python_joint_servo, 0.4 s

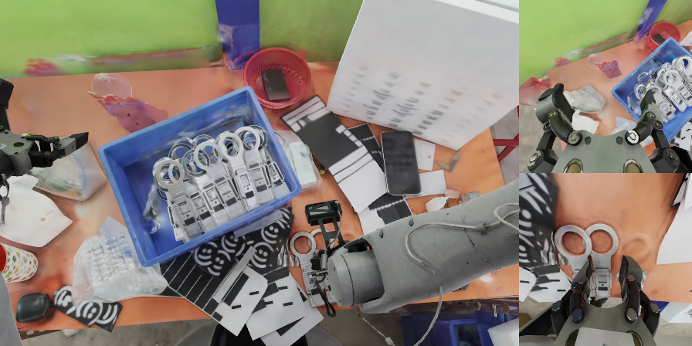R joints 1 -74 -63 -103 68 33 -21, 275 -142 13, 22 4 -97, 19 -98 0, 51. L joints 83 -84 -117 -116 62 -35 -70, 457 356 292, 78 -20 -60, -26 -96 -3, 121. Camera 198 13 851, 30 0 -95, 1 -100 0
right.servo_j([0.026, -1.297, -1.095, -1.797, 1.192, 0.572, -0.372])
right.gripper.move(0.051)
left.servo_j([1.447, -1.460, -2.046, -2.031, 1.083, -0.608, -1.213])
left.gripper.move(0.121)

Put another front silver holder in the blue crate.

right.servo_j([0.004, -1.306, -1.099, -1.772, 1.185, 0.563, -0.369])
right.gripper.move(0.050)
